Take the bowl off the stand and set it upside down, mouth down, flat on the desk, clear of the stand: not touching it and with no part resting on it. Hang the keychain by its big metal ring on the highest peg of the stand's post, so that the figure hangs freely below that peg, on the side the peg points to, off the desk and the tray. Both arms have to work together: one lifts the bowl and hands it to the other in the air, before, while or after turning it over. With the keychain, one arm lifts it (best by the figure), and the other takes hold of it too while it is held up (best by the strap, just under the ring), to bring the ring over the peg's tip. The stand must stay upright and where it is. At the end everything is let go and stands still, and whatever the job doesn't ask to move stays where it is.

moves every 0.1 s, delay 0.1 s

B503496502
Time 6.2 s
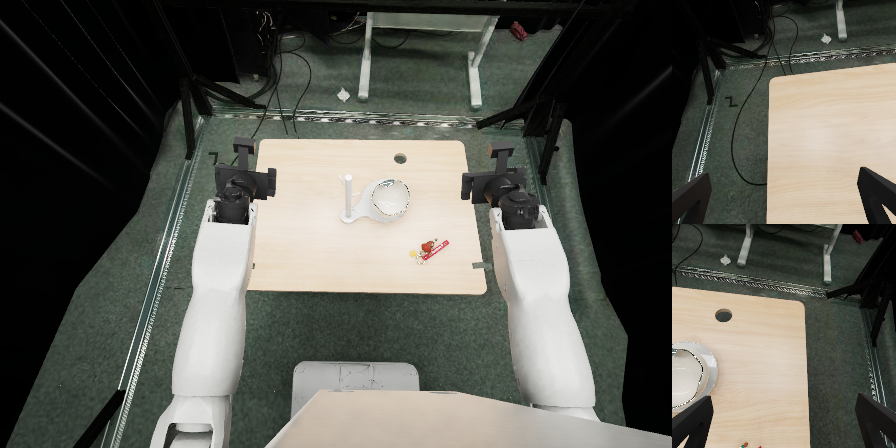C567 R591678362509560579599485500089e582650211 L446677366493560579599516497089e452650214 E500566

R502499500 L498499499 B505491508
R502499500 L498499499 B507487512
B509484513
B510483515
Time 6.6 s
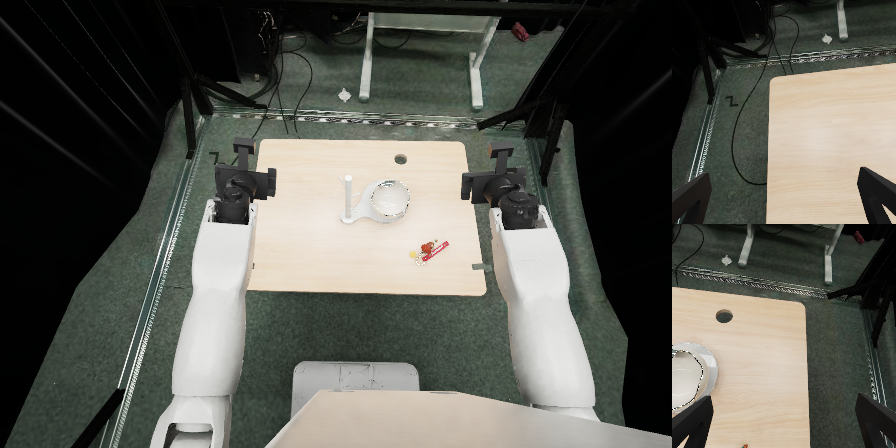C567 R590678363508560579599485501089e582650211 L446677366493560579599516497089e453650214 E500566

B511483515
B511482515
B511482514
B510482514
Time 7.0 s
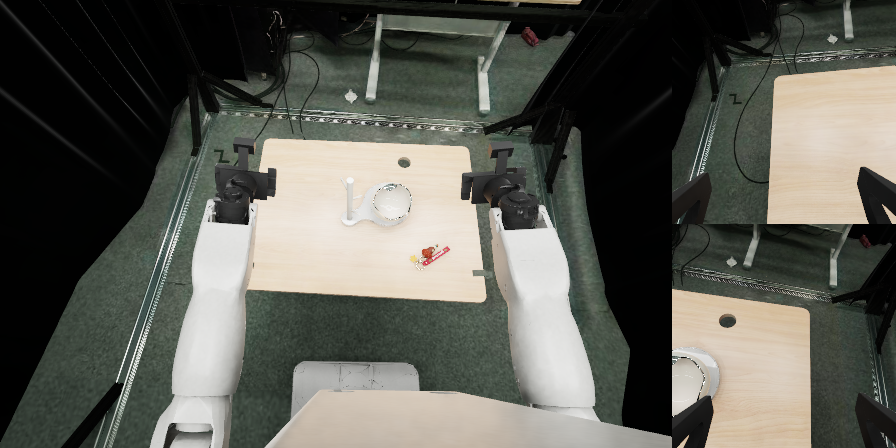C566 R591678362508560579599485501089e582650210 L447678365493560579599516497089e453650213 E500566

B510482515
B510483515
B510483515
B511483515
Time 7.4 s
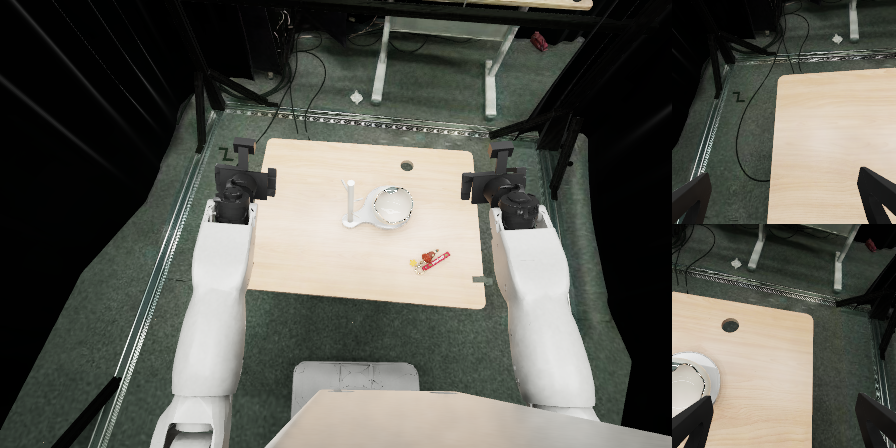C566 R591673364508560579599485501089e583645213 L447673367493560579599516497089e454645215 E500566

B511482514
B511482515
B510482515
B510482515
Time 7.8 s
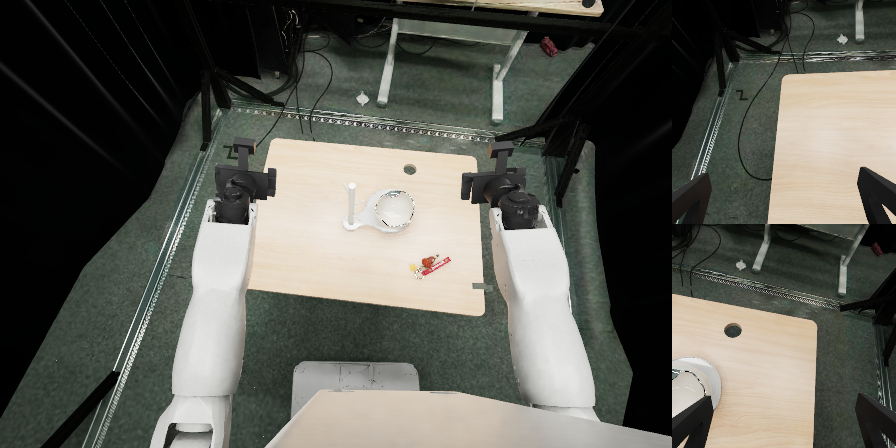C567 R587678362509560579599485500089e577650210 L443677366494560579599516496089e448650214 E500566

B510482515
B510482514
B510482514
B511482514
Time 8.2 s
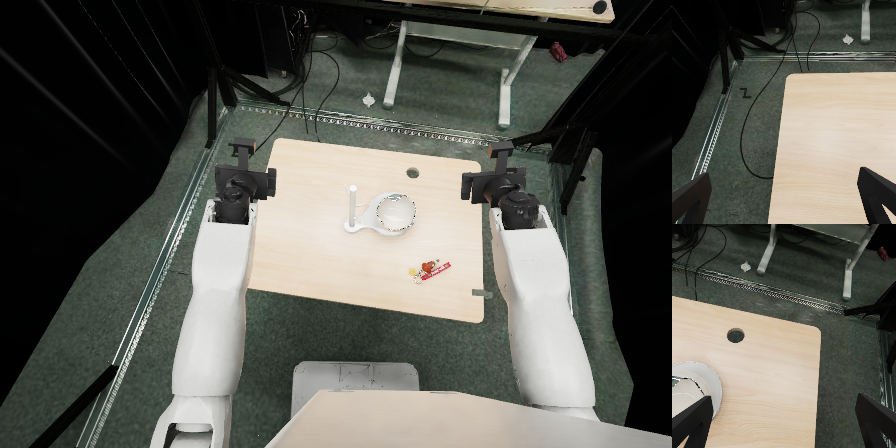C567 R590676358508560579599485501089e583648206 L446676360493560579599516497089e453648208 E500566

B511483515
B511483515
B510483515
B510482515
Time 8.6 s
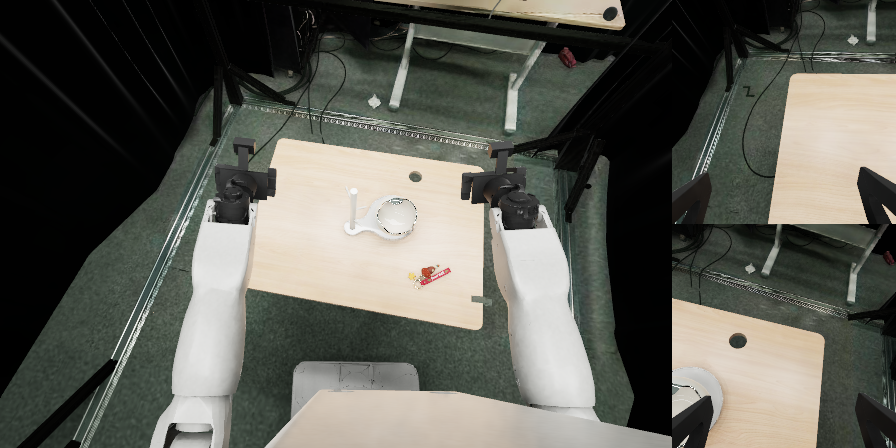C566 R588672360509560579599485500089e579643209 L444671364493560579599516497089e450643212 E500566

B510482515
B510482514
B510482514
B510482515
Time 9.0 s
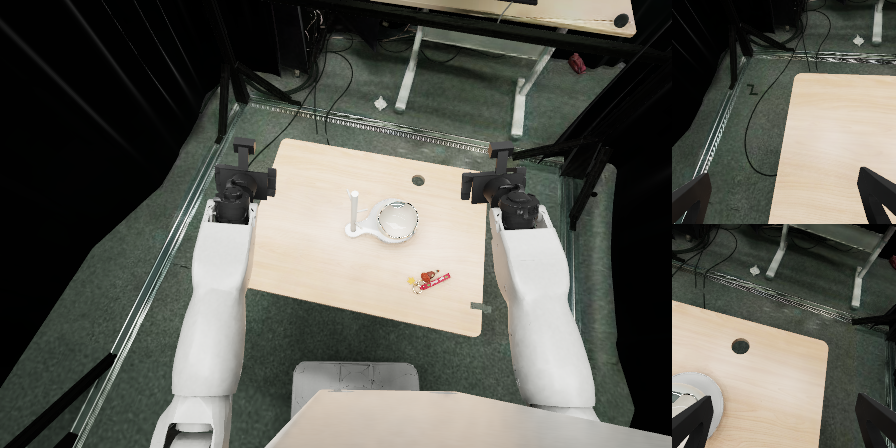C567 R588677360509560579599485500089e579649209 L444677364493560579599516496089e449649212 E500566

B510482515
B510482515
B510482515
B510482514
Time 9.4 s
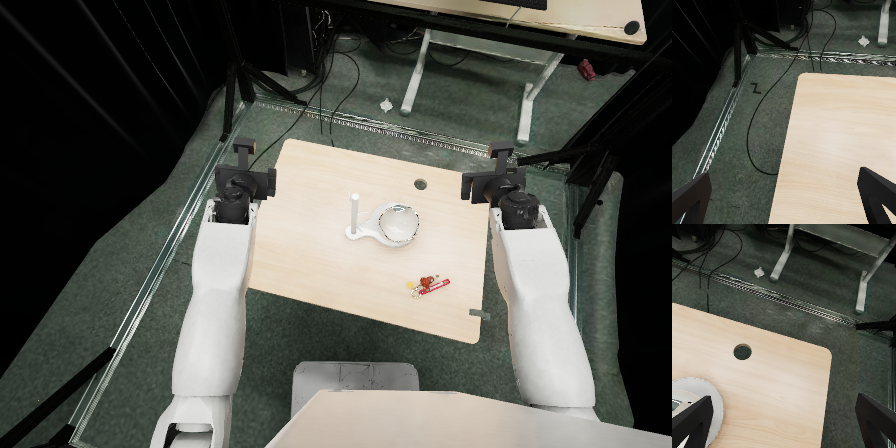C567 R589676360509560579599485500089e580648209 L445676364493560579599516497089e451648212 E500566

B510482514
B510482515
B508487510
B505491506
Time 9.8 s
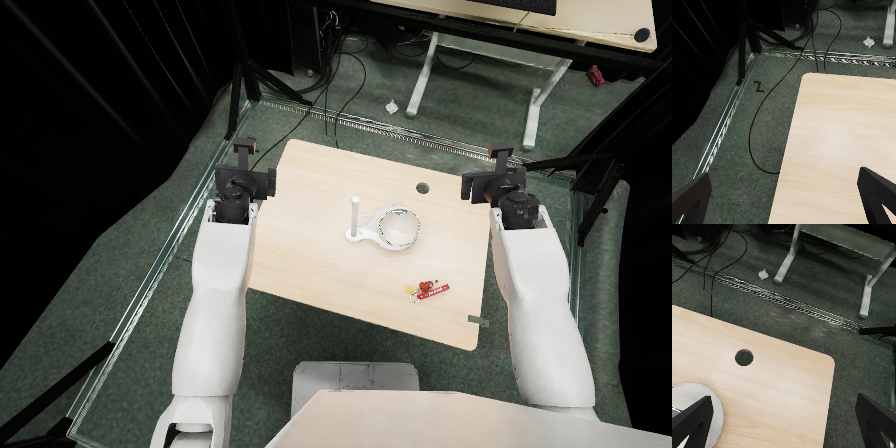C567 R588681365508560579599485501089e580652213 L444680368493560579599516497089e450652216 E500566

B503495502
hold
hold
hold
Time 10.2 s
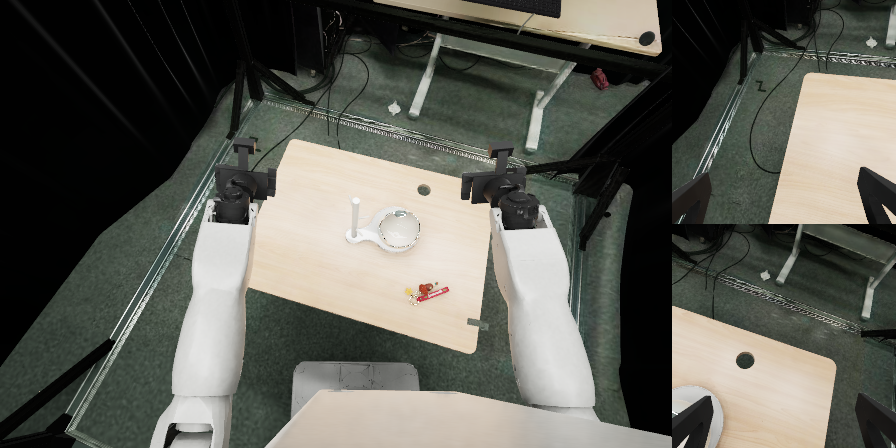C567 R588672360509560579599485500089e578644208 L444672364494560579599516496089e449644212 E500566

R497506497499499499500 L505504494501502499500
R494511495 L510508489503504498500
R490519493499497498491 L517515479504506497500
R486527489498496497491 L521521472504508496500
R486532487496496496495 L523523469505509495500
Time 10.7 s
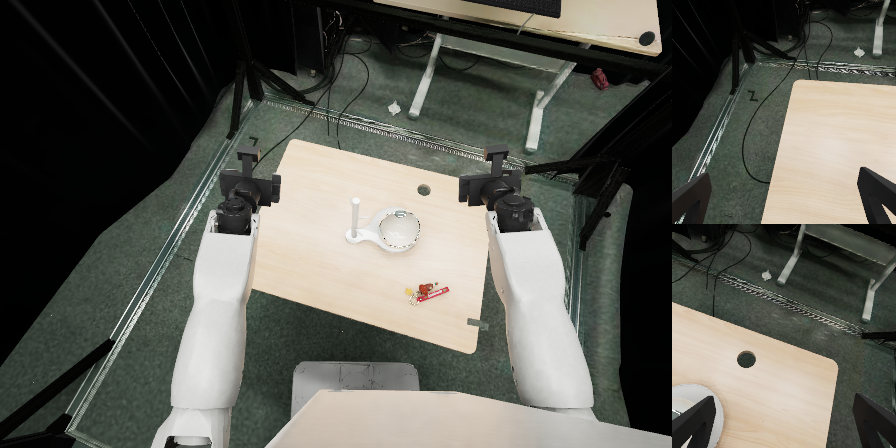C567 R585676359508560579599484502083e578644208 L448674360500556583599513491089e448644206 E500566

R492521490497498498500 L513516479503505497500
R492519492498498498492 L512514480503504498500
R490522491499497497492 L519513480505507497500
R485529489498496496494 L523516474506509496500
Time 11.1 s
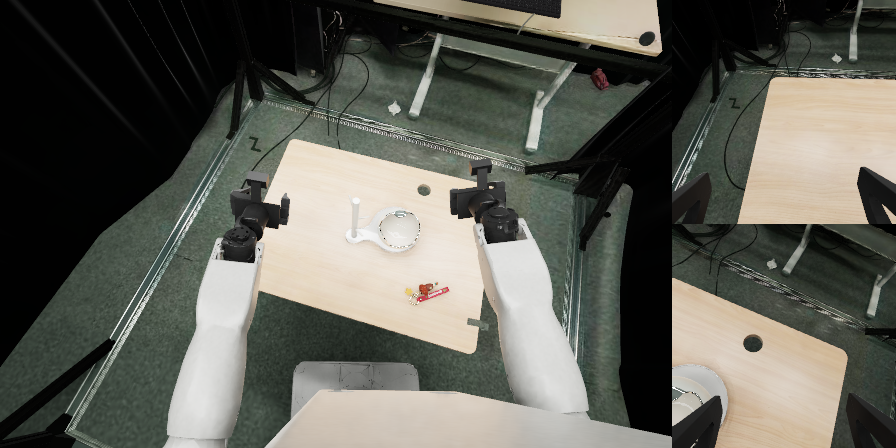C567 R582684356508562578598480506075e578644205 L455679352510550586598509483089e447643196 E500566

R489526488497497497500 L516518476502506497500
R490525489497497497491 L514520475502505497500
R489525490498496497491 L518517476505507496500
R487529489498496496495 L523518473506509495500
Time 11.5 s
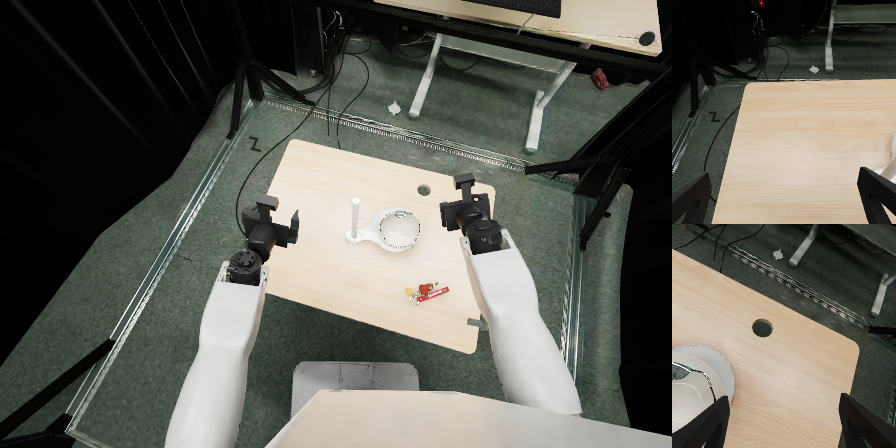C567 R577694352507564576597477512065e578644203 L462685343521543588596506474089e446641188 E500566

R489523490498497497500 L515518477503506497500
R489523489497497497492 L514520476502505497500
R488526489497497497492 L518516476504507496500
R485528489498496497495 L522518473505509496500
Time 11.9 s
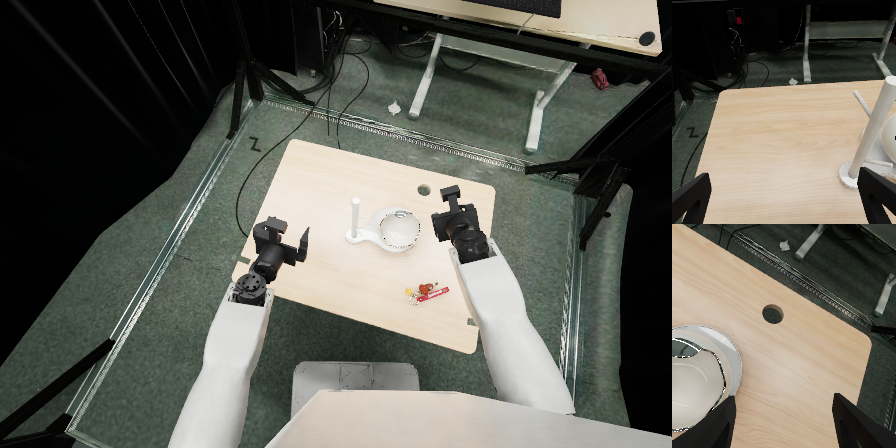C567 R573703349506566574595473517057e578644202 L470690335531535588594503465089e445640182 E500566

R488523491498497498500 L515516478503506497500
R491518493498497497493 L512517479503505498500
R491517494499498497493 L514513482504505497500
R490516494499498498495 L514512482503505497500
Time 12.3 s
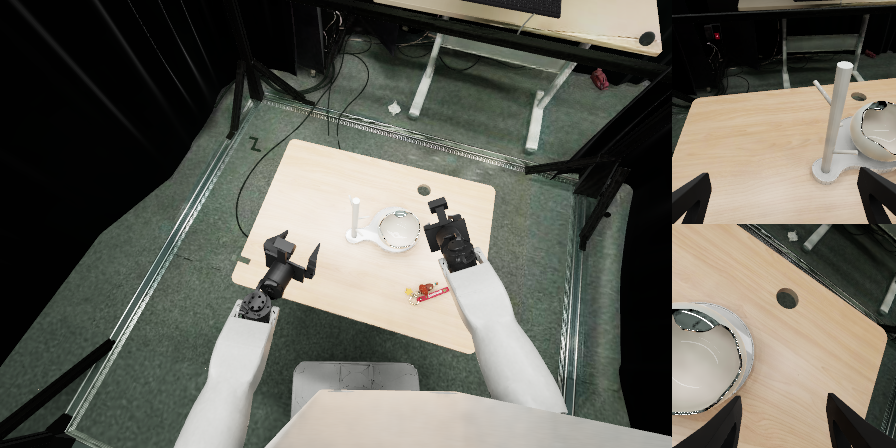C567 R569712345506568573593470521050e578644202 L476695327541528587590501457089e444639179 E500566

R492515494498498499500 L511512484502504498500
R493510497 L508510487502503498500
R494507499500498499500 L507508490501503499500
R494505499 L505506492501502499500
